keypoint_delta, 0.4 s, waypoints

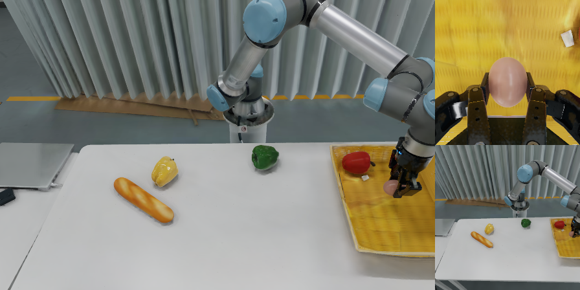R 464 730 532, 0 100 0, 8 0 100, 44. Camera 824, -4 70 71, 100 6 0

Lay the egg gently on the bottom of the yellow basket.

R518541496502501540497501462
